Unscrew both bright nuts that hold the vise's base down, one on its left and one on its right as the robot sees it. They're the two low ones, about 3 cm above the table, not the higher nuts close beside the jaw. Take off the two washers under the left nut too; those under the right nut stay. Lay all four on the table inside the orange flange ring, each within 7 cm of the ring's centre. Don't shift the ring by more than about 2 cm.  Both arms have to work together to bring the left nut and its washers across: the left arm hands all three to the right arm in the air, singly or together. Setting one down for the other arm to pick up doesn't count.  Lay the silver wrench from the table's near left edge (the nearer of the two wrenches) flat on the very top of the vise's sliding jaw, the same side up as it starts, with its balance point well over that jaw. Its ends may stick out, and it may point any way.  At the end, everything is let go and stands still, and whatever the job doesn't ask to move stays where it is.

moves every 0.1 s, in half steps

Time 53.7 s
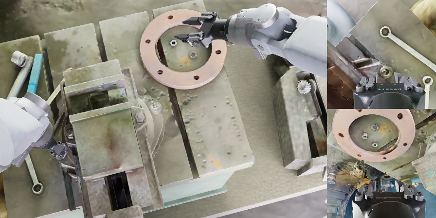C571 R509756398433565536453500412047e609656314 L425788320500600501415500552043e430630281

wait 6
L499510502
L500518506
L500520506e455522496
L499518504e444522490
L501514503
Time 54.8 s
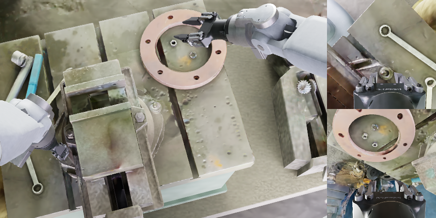C571 R509756398433565536453500412047e609656314 L425793320501600501415500553043e425634281

L501510503
L497506503499500502494e477510495
L497502501500500500494e477508493
L499500502500500500488
L500502500500500500488
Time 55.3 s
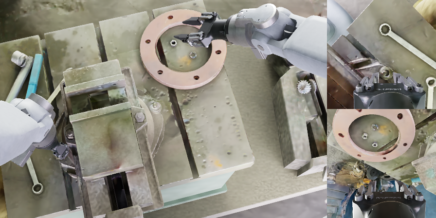C571 R509756398433565536453500412047e609656314 L426793321500600501415500553034e422635280

L498502499500500500488
L498502499500500500488
L498502499500500500494
L498502499500500500494
L502500494500500500494
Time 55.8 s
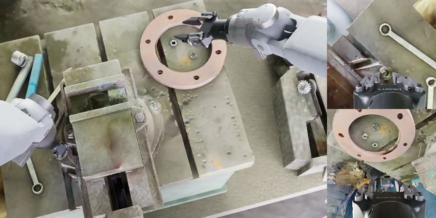C571 R509756398433565536453500412047e609656314 L426793321500600501415500553033e422635280

L506498489500500500504
L505490491e478496482
L504484493e473494479
L502474501
L502470501
